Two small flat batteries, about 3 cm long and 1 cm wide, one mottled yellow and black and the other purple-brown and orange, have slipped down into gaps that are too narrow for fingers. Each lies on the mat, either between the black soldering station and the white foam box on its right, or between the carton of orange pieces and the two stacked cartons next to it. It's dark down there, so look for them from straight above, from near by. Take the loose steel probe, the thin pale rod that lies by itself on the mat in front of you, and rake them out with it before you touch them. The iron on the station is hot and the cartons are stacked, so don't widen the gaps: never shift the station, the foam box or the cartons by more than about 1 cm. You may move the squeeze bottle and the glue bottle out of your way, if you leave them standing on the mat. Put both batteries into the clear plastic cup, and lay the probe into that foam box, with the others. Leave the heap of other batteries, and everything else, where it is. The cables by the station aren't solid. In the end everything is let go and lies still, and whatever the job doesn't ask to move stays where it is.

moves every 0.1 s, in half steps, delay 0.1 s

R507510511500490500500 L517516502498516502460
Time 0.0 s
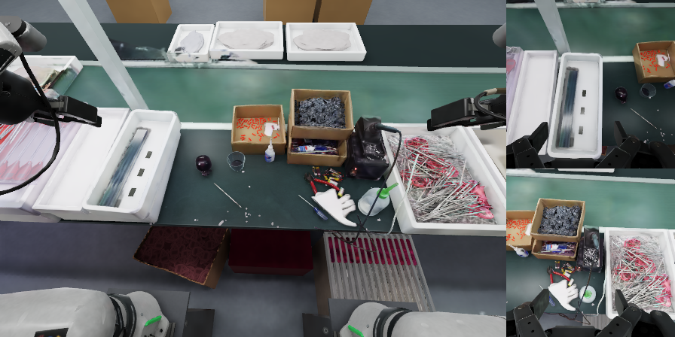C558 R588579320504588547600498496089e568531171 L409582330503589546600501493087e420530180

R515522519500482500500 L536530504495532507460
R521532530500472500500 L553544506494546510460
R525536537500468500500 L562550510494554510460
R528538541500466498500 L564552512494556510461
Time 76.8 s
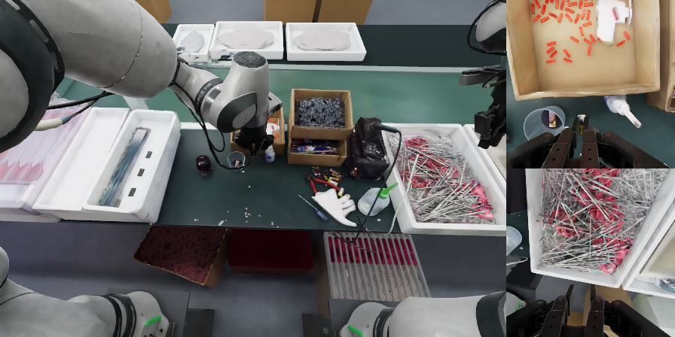C558 R647618337509590457598500521026e585513269 L493657364501600504599500488010e435519287

L438470471492504502490
L452480470492504502490
L458486471492506502490
L463486474494506499490
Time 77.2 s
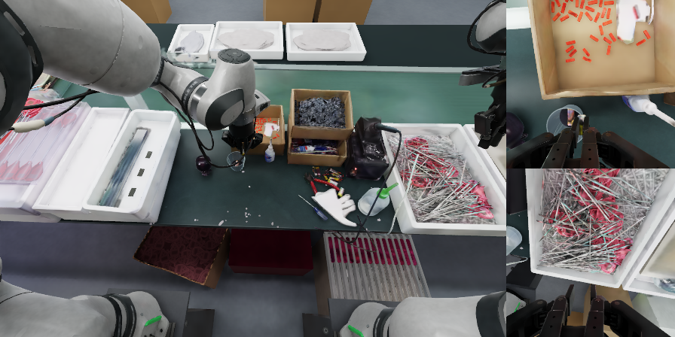C558 R647618337509590457598500521026e585513269 L485658364500600502599501488010e432518286

L468486477494506499490
L470486478496504499490
L473486480496504499490
L473488481
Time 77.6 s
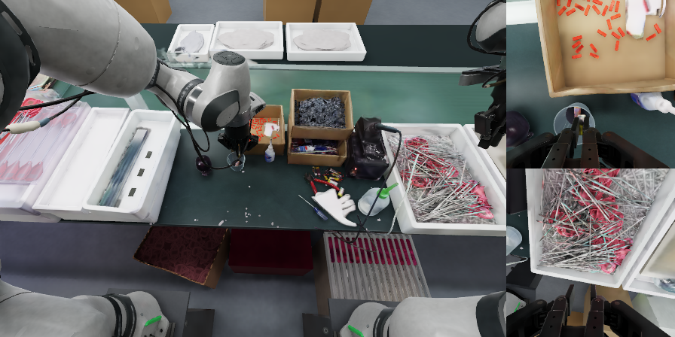C558 R647618337509590457598500521026e585513269 L483659363499600501599501488010e431518287

L476486485
L480484486
L485482487
L489482486
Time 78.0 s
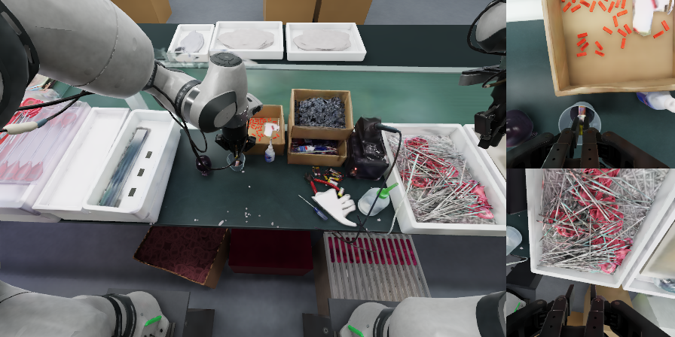C558 R647618337509590457598500521026e585513269 L481659363499600500599501488010e431518287

L491482486
L493480485
L493480487
L497484488
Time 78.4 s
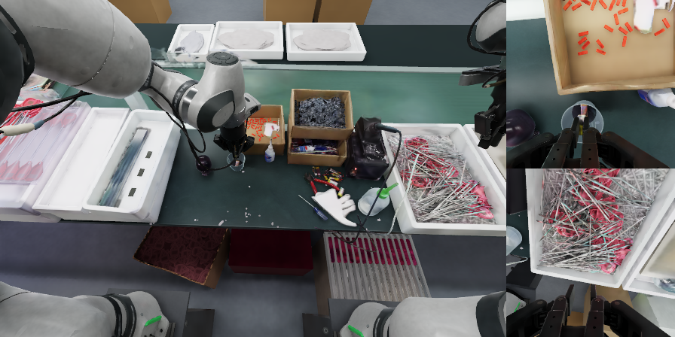C558 R647618337509590457598500521026e585513269 L480658362500600500599500487010e430517285

L500488492
L501496494
hold
L500504500
